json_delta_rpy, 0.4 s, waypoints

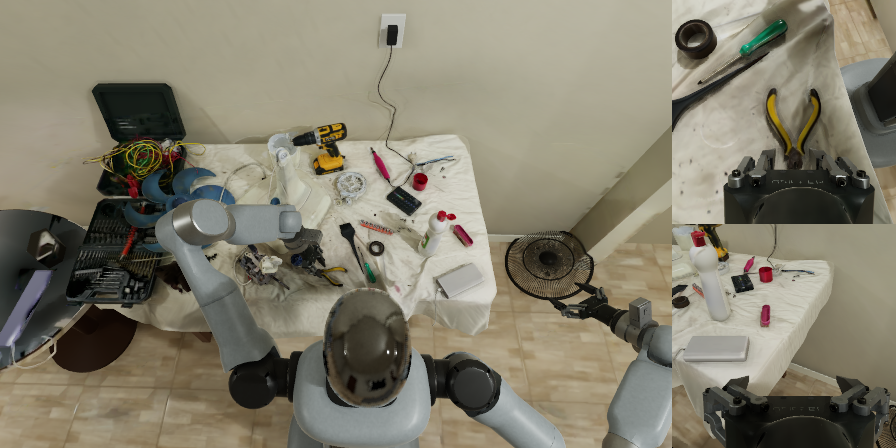R 291 -592 150, 71 39 -59, 45 -89 -4, 102. L 404 115 12, -9 -33 -94, -96 27 -1, 41. Camera -160 33 1273, 51 3 -86, 2 -100 -2

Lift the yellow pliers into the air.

{"left": {"position": {"x": -1.0, "y": -0.1, "z": 0.0}, "grip": 0.00}}
